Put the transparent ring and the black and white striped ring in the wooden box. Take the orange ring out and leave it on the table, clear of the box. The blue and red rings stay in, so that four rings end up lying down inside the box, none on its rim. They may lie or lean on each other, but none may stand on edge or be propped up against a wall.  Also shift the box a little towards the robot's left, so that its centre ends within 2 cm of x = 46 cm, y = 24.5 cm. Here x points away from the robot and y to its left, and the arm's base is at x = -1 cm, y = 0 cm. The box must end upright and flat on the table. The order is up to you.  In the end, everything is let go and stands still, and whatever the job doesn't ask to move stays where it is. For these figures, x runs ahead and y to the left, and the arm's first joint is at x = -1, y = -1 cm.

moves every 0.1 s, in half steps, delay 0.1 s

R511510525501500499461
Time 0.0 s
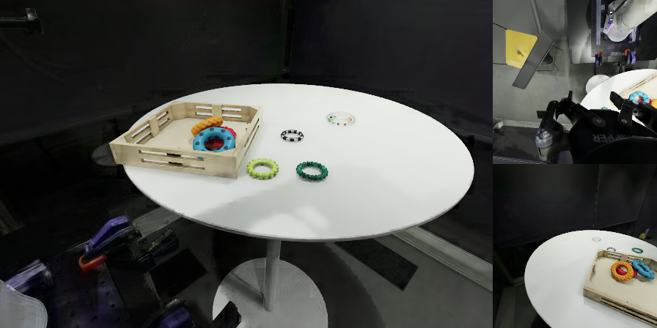C532 R507498290497599488439508578088e393431263

R522520552503500497461
R522518552503500497463
R526524568504500499473
R532526576506500497483
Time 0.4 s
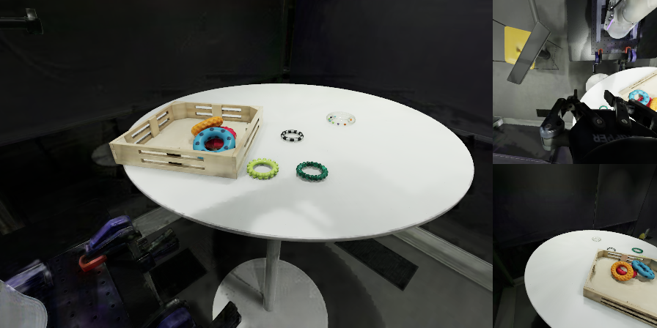C532 R509500294498599488438508578062e395430263

R537530587507502496491
R533524575506502497500
R533524578506502497500
R536524580506502497500
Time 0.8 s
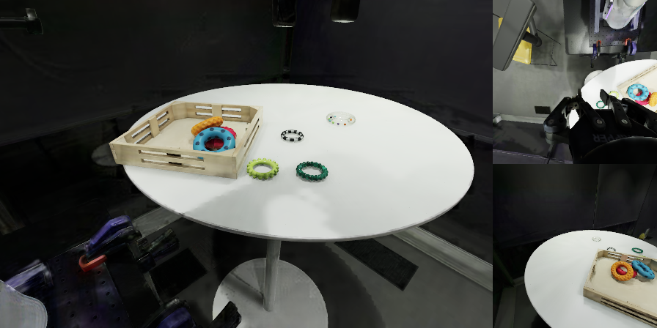C532 R513504305500600490437508577048e401428266

R540524590508502497500
R534518576506502497500
R537518579506502497500
R540518582506504497500
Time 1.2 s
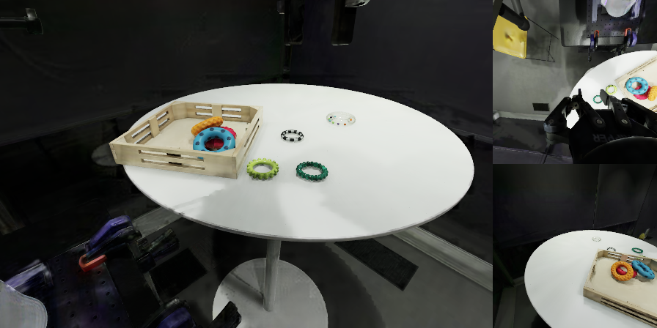C532 R517509315502600492436507577048e406427269

R544520592508504497500
R539516578507502499500
R540520579506502497500
R542520583506502497500
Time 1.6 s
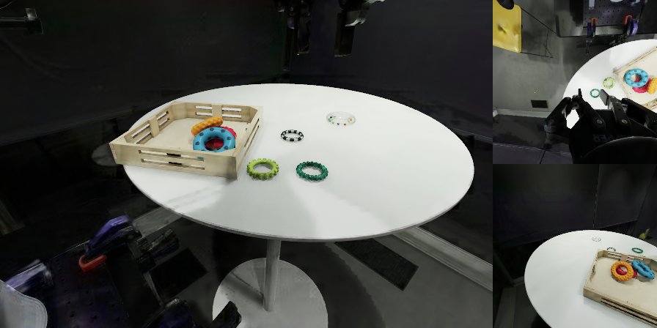C532 R521512326504600495436506577048e412425274

R544522592507502496500
R537518579507502499500
R540520582507502499500
R543520585507504499500
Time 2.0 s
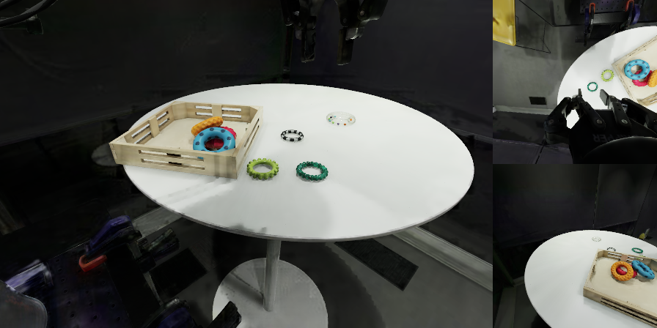C532 R526516337506600498436506576048e419425279

R546522593506504497500
R539518580506502497500
R539522583506502497500
R542522586507502499500
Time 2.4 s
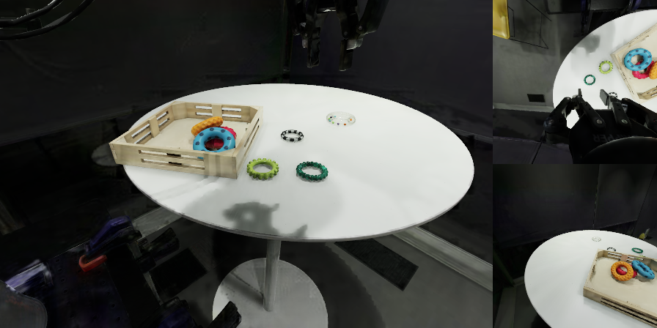C532 R530520347508600500435505576048e425425284

R546524593508502497500
R540520579507502499500
R542522583506502497500
R543522587506504497500
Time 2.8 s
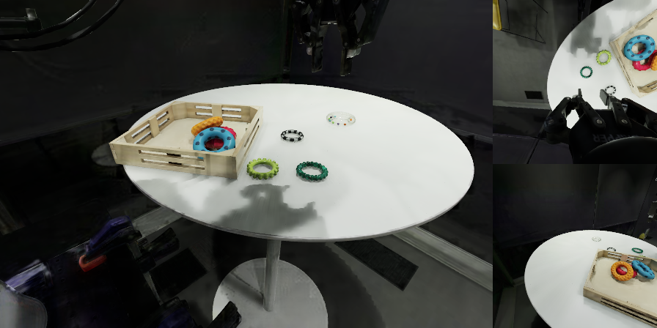C532 R535524358509600502435504576048e432426290

R546524596507502496500
R539520583507502499500
R540522585507502499500
R543522587507502499500
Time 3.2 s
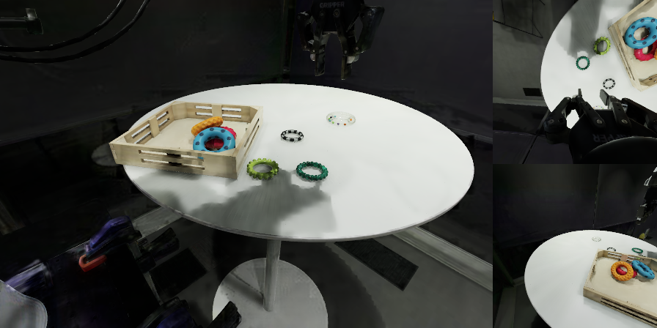C532 R539528368511599504435504575048e438428297

R546524596508502497500
R540520585507502499500
R542524586507504499500
R544524589507504496500
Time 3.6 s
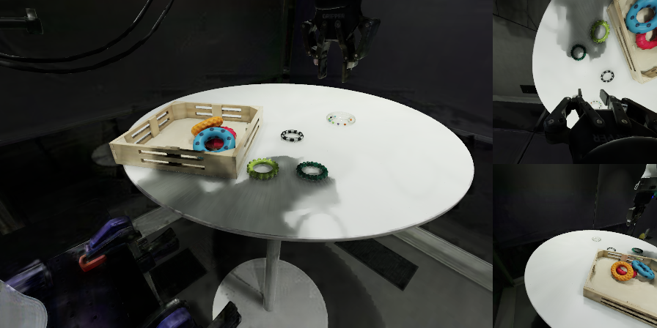C532 R544531379513599507434503575048e444431303

R547526597507502496500
R540520585506502497500
R542522586507502499500
R546524590508502497500
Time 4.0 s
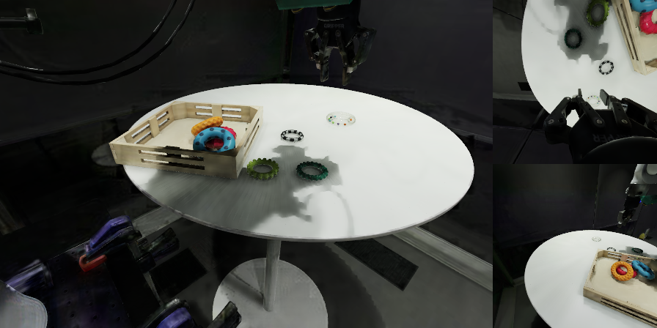C532 R548535390515599509434503575048e449436310

R547526597508502497500
R540522585508502497500
R542524589508502497500
R544526592508502497500
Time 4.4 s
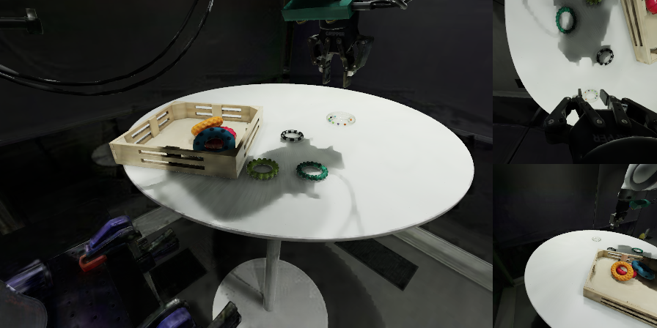C532 R553539400516598511434502575048e455441316

R549526599508502497500
R542522586508502497500
R542532586508502497500
R540538582507502499500
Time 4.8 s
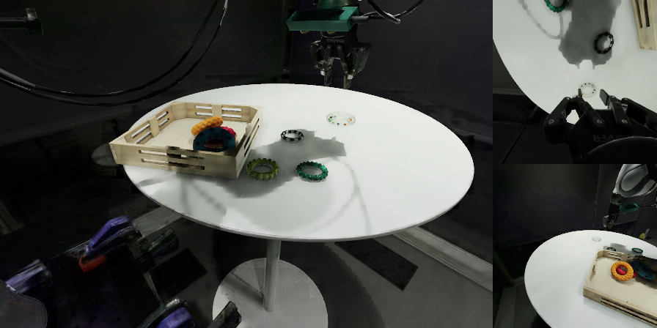C532 R557543411518597514433502574048e460448323

R539540580507502499500
R536538575507502499500
R530528561507502499500
R526526548504504499500
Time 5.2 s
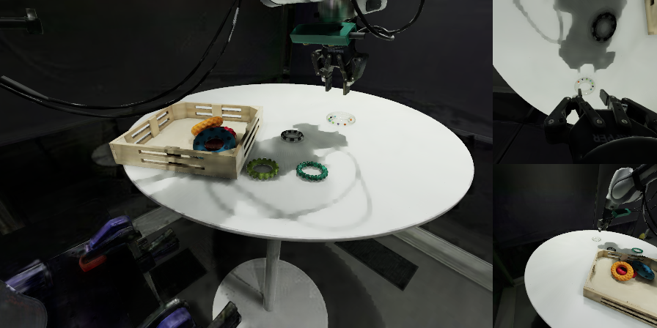C532 R561550419519597515433501574048e464456328

R520522537504504499500
R517520531
R514518525
R513516524
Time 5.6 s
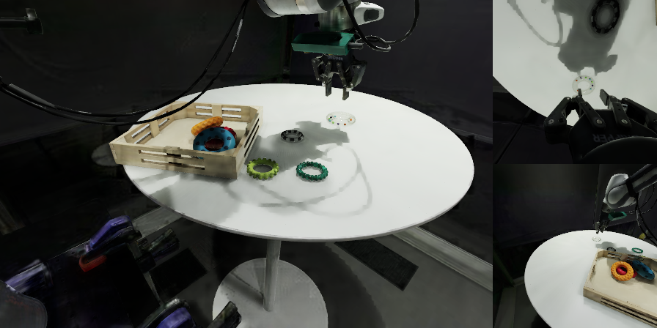C532 R562554423519597515433501574048e466461331

R511514523
R511514523
R511514523
R511510520
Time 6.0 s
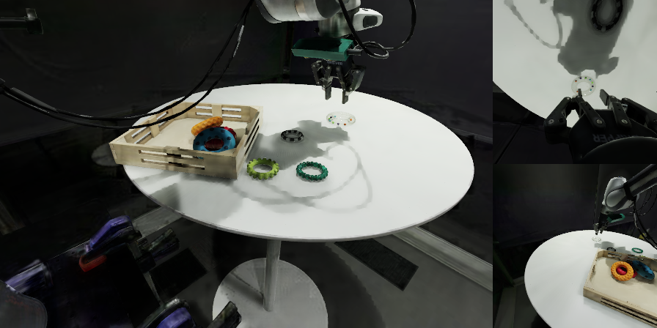C532 R563557424519597515433501574048e467463332

R510504518
R510500515
R509496514
R507496513
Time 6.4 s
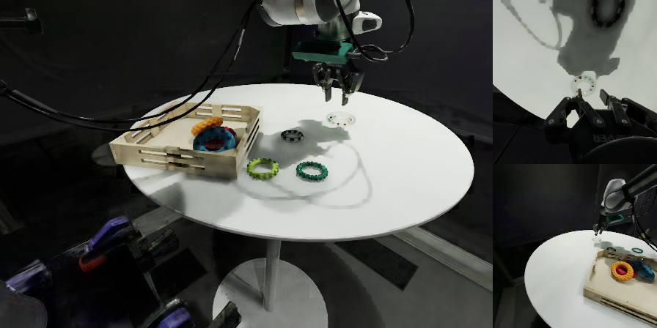C532 R563558425519597516433501575048e467464333

R504498510
R503500506
hold
hold
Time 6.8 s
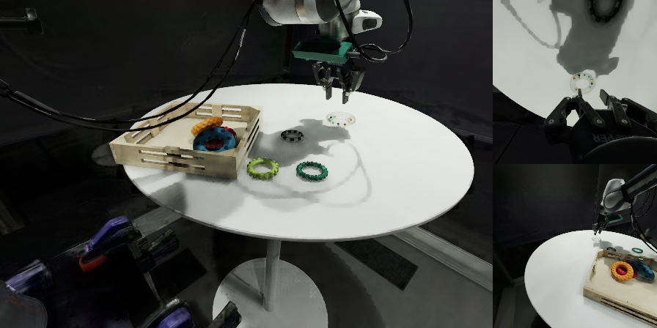C532 R564557427520597517434500575048e468465333

R499500496
R499500496
R499500496
R499500496
R499500496
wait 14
R499516510
R499534521
R497550531
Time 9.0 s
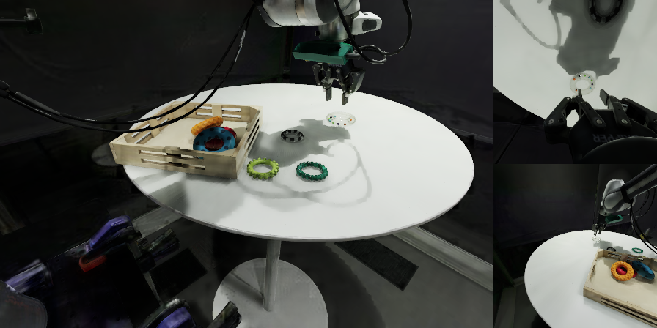C532 R564558426519597517434500575048e468466334

R500558537
R509554540
R519546535
R524538530
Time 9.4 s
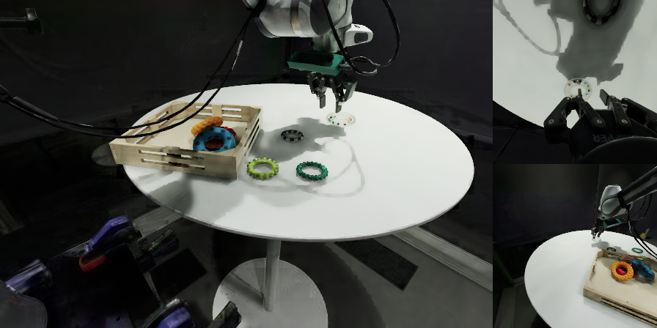C532 R561565429518597515434500575048e468469336

R526530525
R526526522
R524524521
R521526518
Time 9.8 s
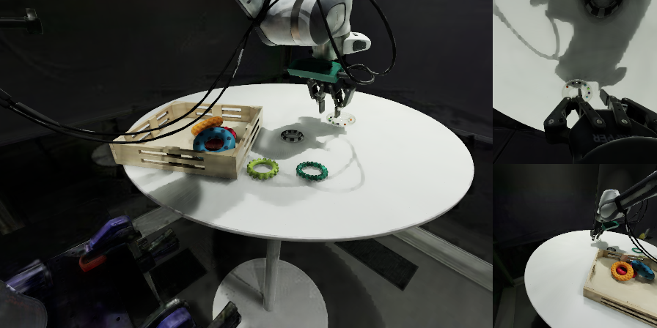C532 R562569430518597515434500575048e469472337

R520528517
R518526515
R520518517
R520512517
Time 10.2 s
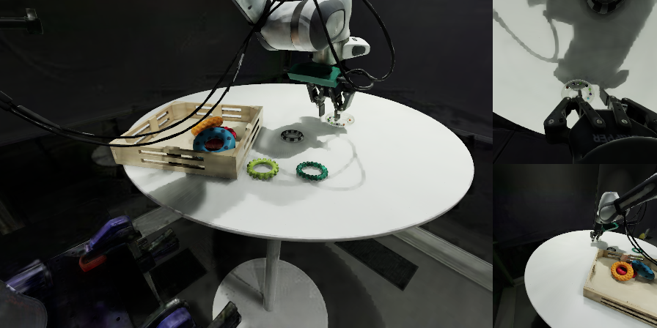C532 R562572430518597515433501575048e469474338

R518506515
R518506515
R518506515
R516506513
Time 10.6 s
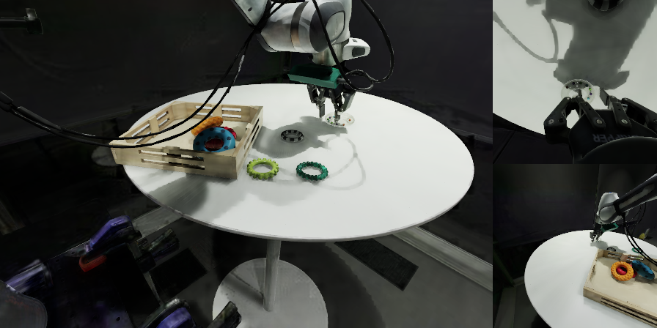C532 R563572431518597516434500575048e470475338

R513506510
R509504506
R504500501
hold
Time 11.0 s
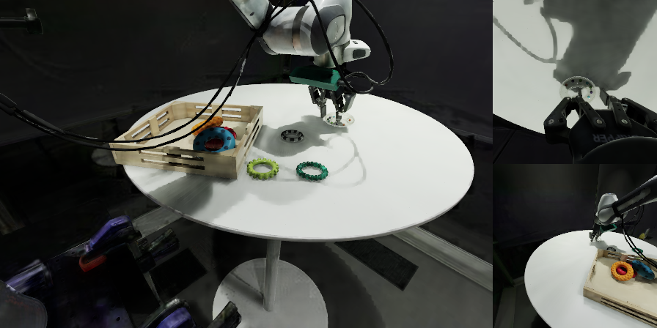C532 R564574433519597517434500575048e470477339

R500496497
R499498496
R499498496
R497498497
R497500497
R496500499
R496500499
R496500499
R496498499
R496498499
R496500499
R496500499
R496500499
R497500497
R497500497
R499500496
R499500496
R499498496500500500460
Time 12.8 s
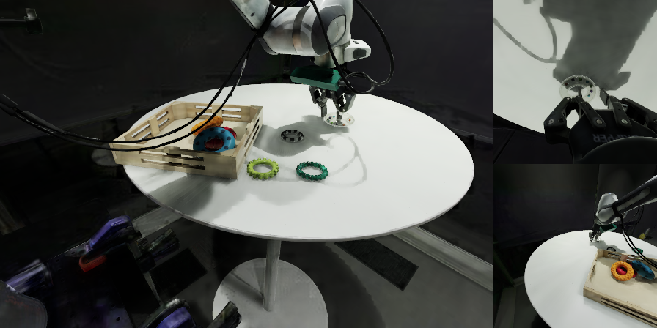C532 R565573433520597517434500575048e471478339

R499498496500500500460
R499498496500500500460
R499500496500500500465
R499500496500500500474
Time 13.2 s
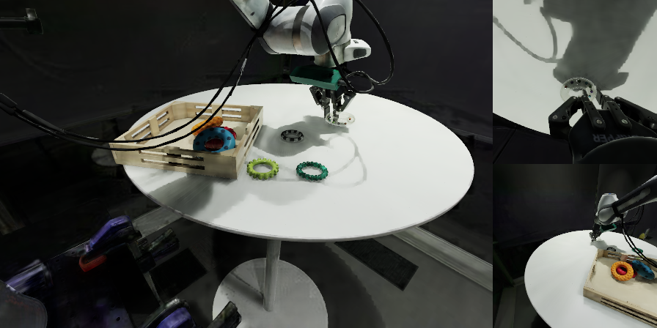C532 R565573433520597517434500575025e471477339

R499502499500500500477
R500502500500500500477
R500500500500500500477
hold
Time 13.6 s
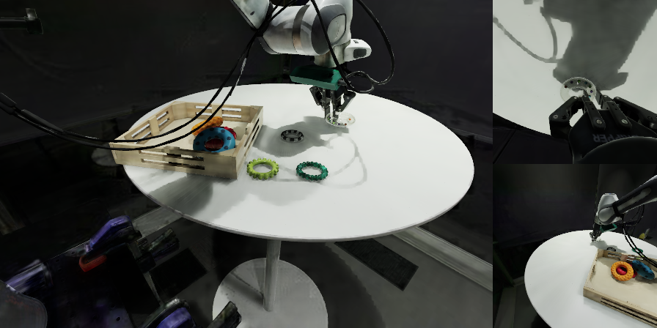C532 R564573432519597517434500575024e470476338

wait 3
R500474500
R499448501
R484406496500504500490
R469374489499506501490
R442380476497508503490
R421400467497508503490
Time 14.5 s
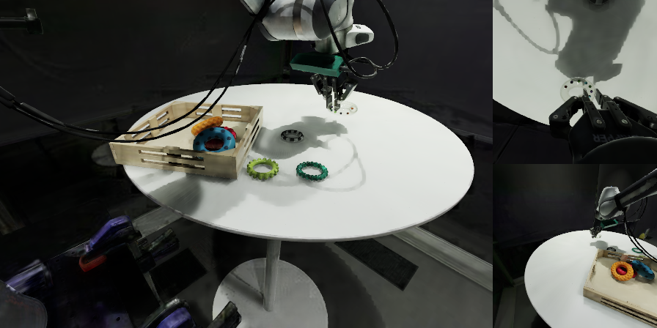C532 R564562433521596518435500576024e468471337

R406426461497508503490
R398456455497508503490
R398474453497510500490
R399484451499510499490
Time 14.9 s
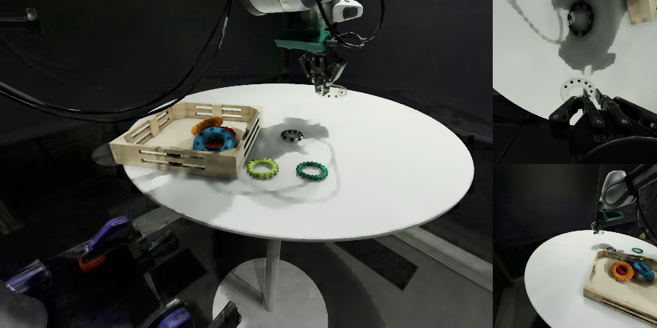C532 R552551429519597517437499578024e461457332

R429490461499508499490
R433490459500508497490
R433488459500508497490
R425488457501510496490
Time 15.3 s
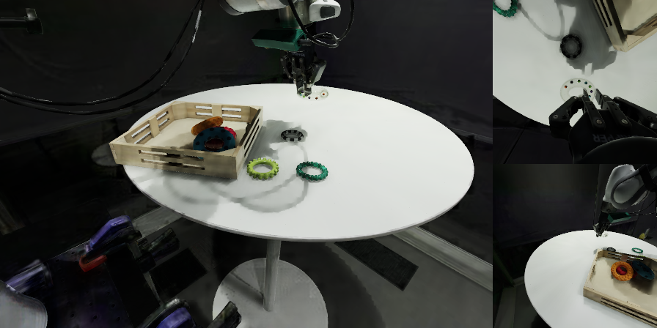C532 R539551425519597515439499579024e454448328

R443486466501508496490
R438482466501508496490
R436482465503508497490
R428482462503510497490
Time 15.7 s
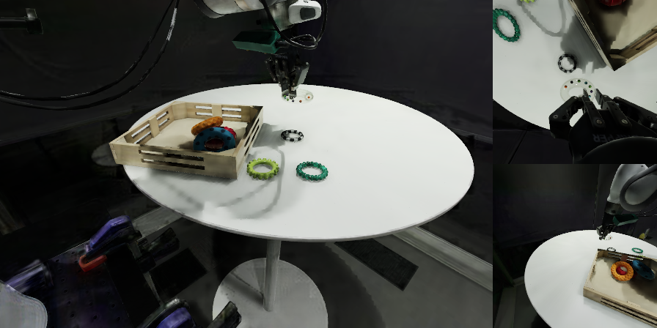C532 R528552420519597514440500580024e448442323

R447482471503508497490
R443482469503508497490
R440482469503510497490
R429484467503510497490
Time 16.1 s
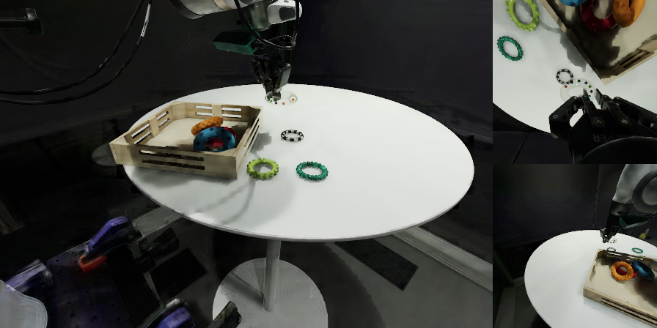C532 R517552416520597514442500582024e443437319

R449482475503508497490
R445482476504508496490
R442480473504510496490
R432482469504510496490
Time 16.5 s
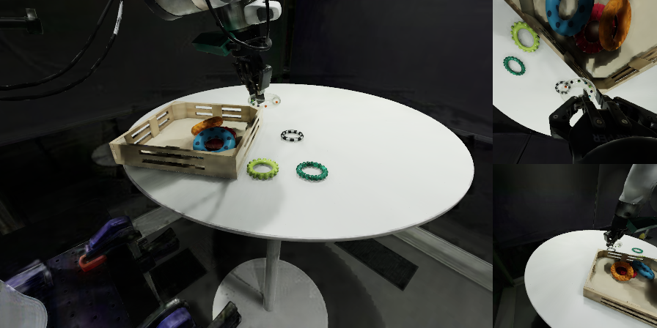C532 R506552412520597513444501583024e437433314

R450482476504508499490
R448480476504508499490
R445480476504510499490
R433480474506510497490
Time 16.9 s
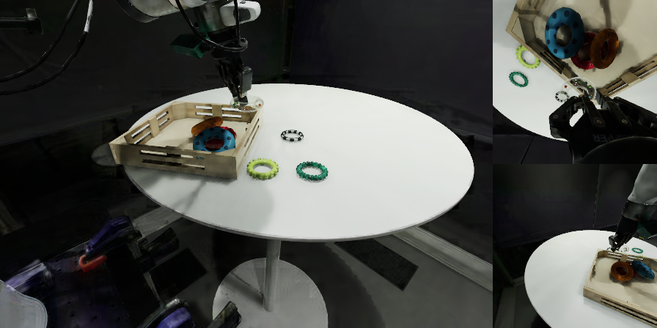C532 R495552407521597512446502584024e433430309

R449480483506510497490
R443480483507508499490
R439480482506510500490
R429480478506510500490
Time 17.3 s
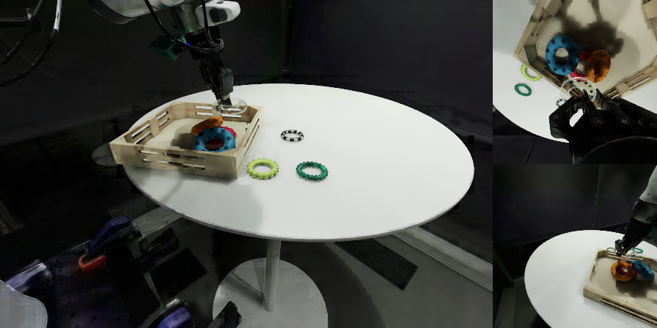C532 R485552403522597511448502585024e429428303

R448480488504508499490
R443480483504508499490
R439480482504510499490
R429482478504510499490
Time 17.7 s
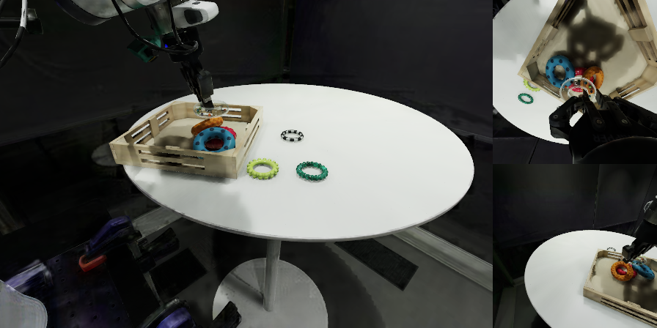C532 R474552399522597511450501587024e425426298

R446480486504510499490
R445492485504510499490
R446504483504510499490
R438516481503510500490
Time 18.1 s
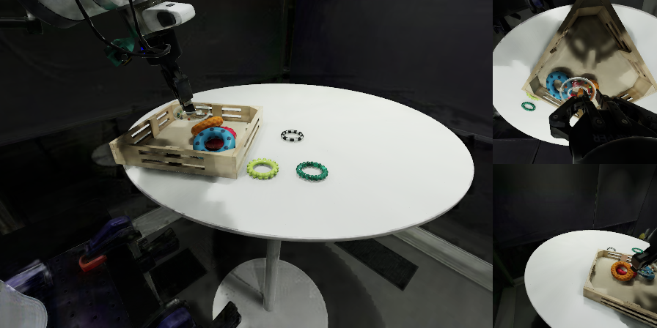C532 R464553395523597511452501588024e422425293

R443536489504508501490
R458546497506506500490
R475548506506506500490
R487546513504506501490
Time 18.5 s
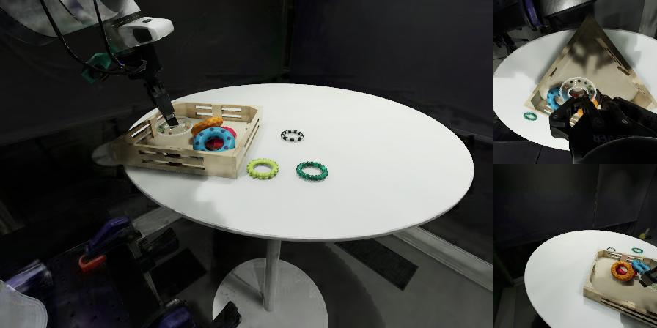C532 R454560390524597510453502588024e420425292

R496534521504506501490
R504530527504506501490
R509526531504504501490
R512524531504504501490
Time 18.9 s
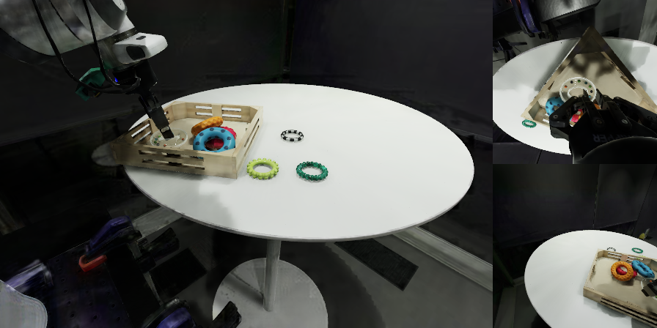C532 R451566388524597510454502589024e421425295

R513522530504504501490
R516520530504506501490
R516518530504506501490
R517518531504506501490
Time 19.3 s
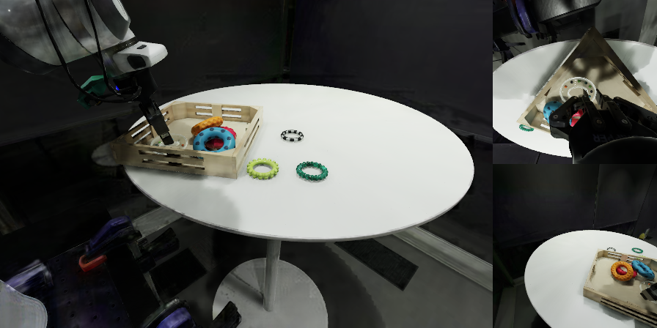C532 R451569388523597510453502588024e423426299

R517514531504506501490
R519508532504506501490
R519504532504506501490
R520500534504504501490
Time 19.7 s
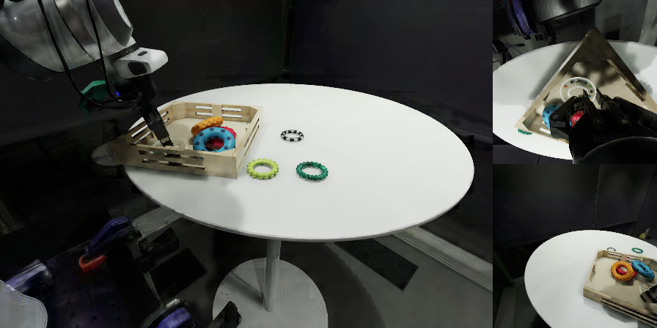C532 R451572388523597510454502589024e424427301

R520498534506504500490
R520496534506504500490
R520496534504506501490
R519498530
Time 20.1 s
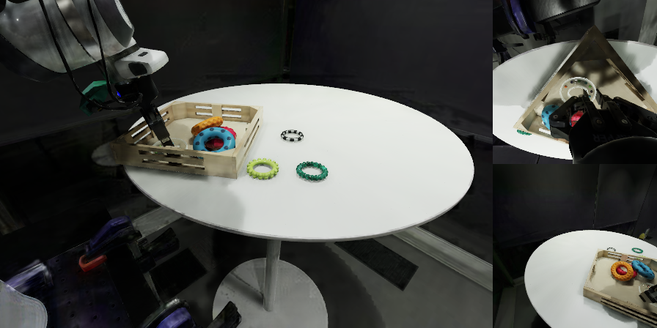C532 R451572389523597511454501589024e424427301

R514500523
R507502513
R501502504
hold
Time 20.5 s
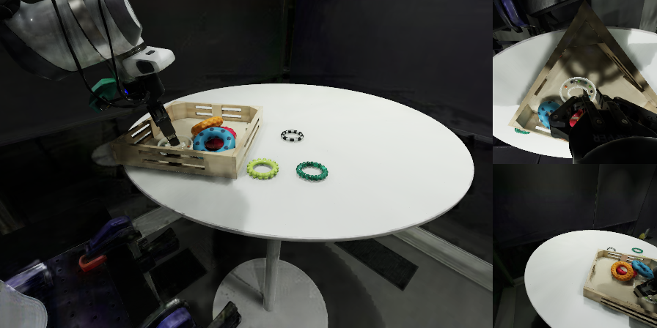C532 R453572392523597512455500589024e425427304

R496498496
R496496496
R496496496
R496496496
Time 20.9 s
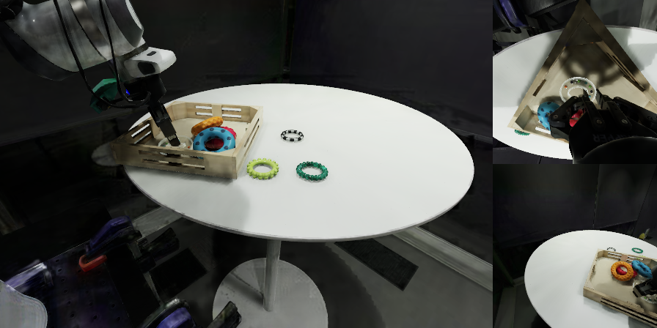C532 R453572392523597511457500590024e425428304

R496496496
R496496496
R496496496
R499496496
R499496496
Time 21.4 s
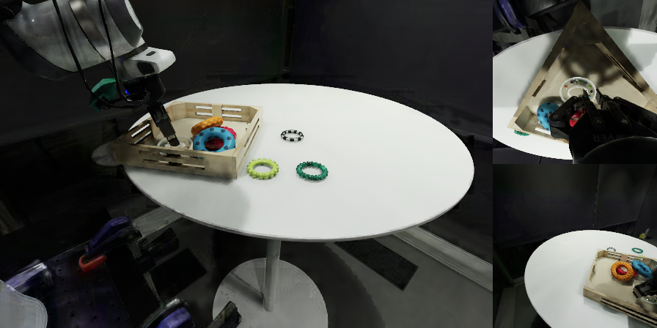C532 R453572393523597511456500590024e425428304

R500496494
R501496496
R501498496
hold
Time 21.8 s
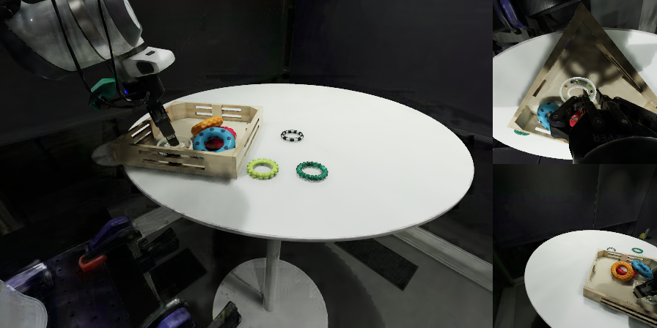C532 R453572392522597511456500590023e425427304

hold
hold
hold
hold
R500500500499500499519
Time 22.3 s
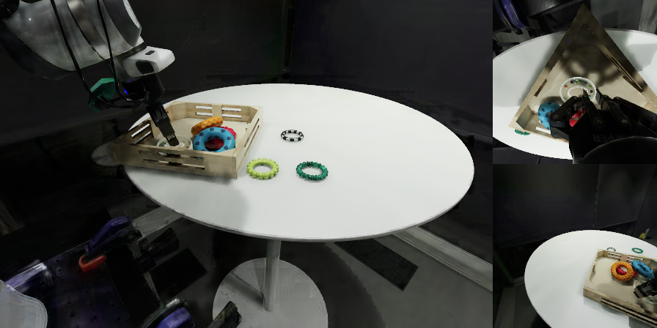C532 R453572392523597511456500590023e425427303

R500500500499500499519
R500500500499500499519
R503500500499500499511
hold
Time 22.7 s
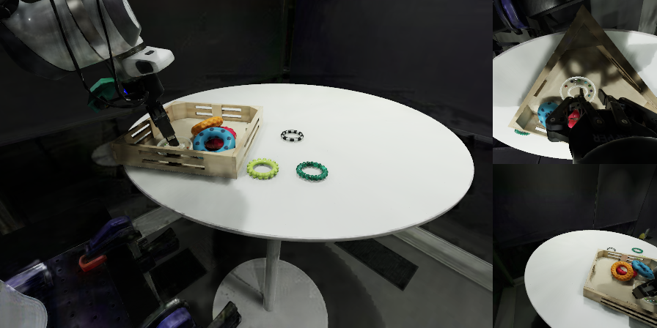C532 R453572392523597512456500590041e425427303

hold
hold
hold
hold
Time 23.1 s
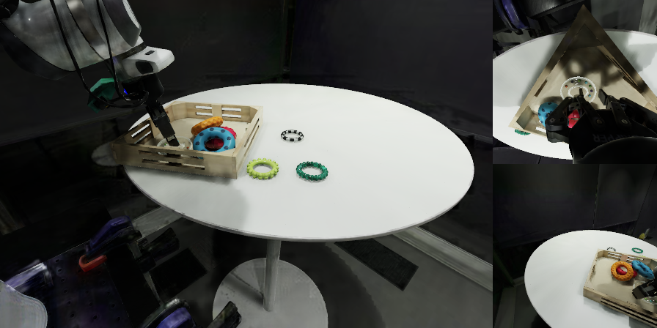C532 R453572392523597511456500590043e425427303

hold
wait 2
R501472501496494499500
R501446501490490499500
R509416506477482500500
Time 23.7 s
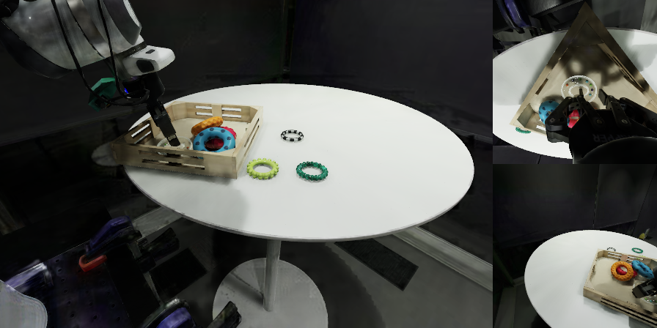C532 R454570392523597510455502589043e424427302

R513394510469474500500
R533396521462468502508
R550410529459466502508
R561444535460468503505
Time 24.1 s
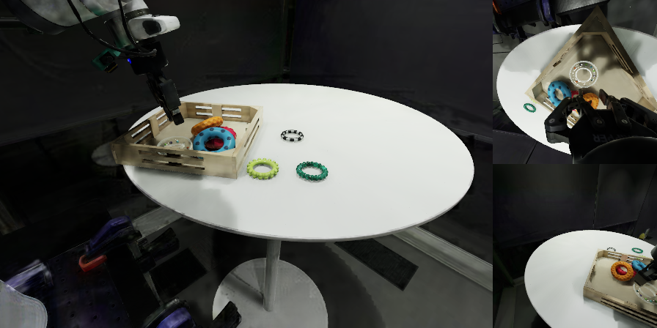C532 R458555392525597497445517582048e422426297

R562476539465472504500
R560504539470478507500
R550520535476484507500
R544526532479488507500
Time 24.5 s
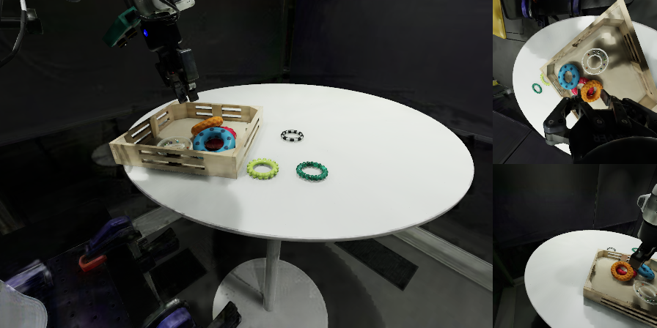C532 R467547396528595485434530569051e423427301

R537524528483490506500
R533522527484490504500
R530518524487492504500
R528518522489492503500
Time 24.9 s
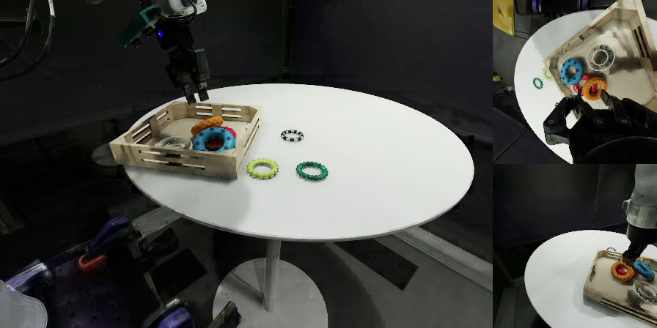C532 R471548398527594479430534563051e426429308

R530516521490492501500
R530518521490492501500
R530518518490494501500
R524518515493496501500
